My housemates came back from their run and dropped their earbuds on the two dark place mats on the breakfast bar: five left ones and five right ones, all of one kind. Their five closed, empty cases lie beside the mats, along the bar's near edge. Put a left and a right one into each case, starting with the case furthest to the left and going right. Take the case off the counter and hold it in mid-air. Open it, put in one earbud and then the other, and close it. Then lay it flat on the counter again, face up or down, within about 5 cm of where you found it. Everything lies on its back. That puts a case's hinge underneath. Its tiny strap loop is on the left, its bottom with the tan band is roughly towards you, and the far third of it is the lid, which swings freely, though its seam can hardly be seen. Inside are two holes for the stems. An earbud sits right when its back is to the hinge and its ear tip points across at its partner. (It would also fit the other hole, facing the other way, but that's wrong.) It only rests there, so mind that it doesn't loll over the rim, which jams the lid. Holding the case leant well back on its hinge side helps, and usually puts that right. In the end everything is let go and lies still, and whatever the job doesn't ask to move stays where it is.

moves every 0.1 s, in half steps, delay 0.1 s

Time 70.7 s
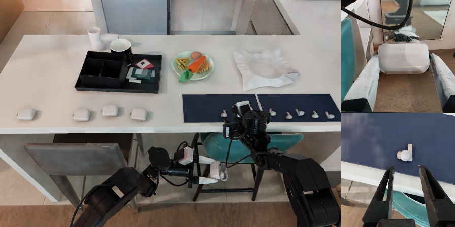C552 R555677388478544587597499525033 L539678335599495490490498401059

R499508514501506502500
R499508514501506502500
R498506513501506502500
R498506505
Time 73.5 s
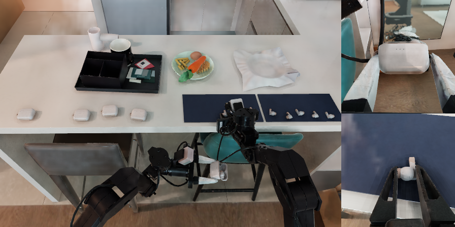C552 R553684398480542589598500522023 L539678335599495490490498401059

R509430484493474490490
R509422470495470491490
R504446448493466490490
R505470434492468489490
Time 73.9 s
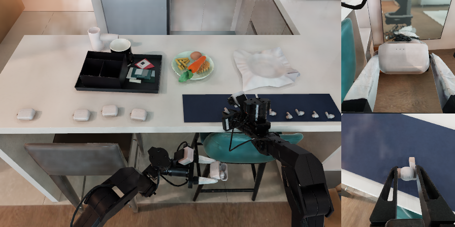C552 R553675393465549580591495542023 L539678335599495490490498401059

R508486455494482494490
R506488451493482495490
R502488437493472490490
R504496452493482495490
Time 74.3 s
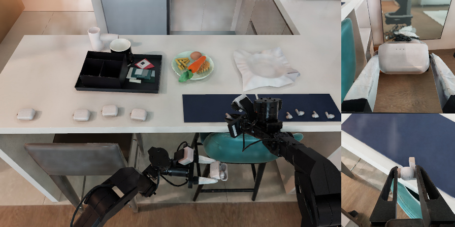C552 R553672382455556569580492559023 L539678335599495490490498401059

R505484454495482496490
R502486436493470490490
R505488454494482494490
R506482456495482496490
